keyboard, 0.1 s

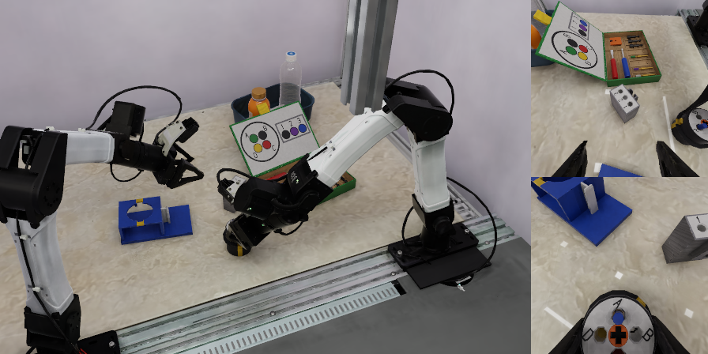R -64 850 837, -56 71 43, 61 1 79, 56. L -168 763 945, 76 55 36, 44 -1 -90, 59. Camera 909, 0 64 77, 100 1 0

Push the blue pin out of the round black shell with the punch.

R> d1 f1 s1 l1 z23
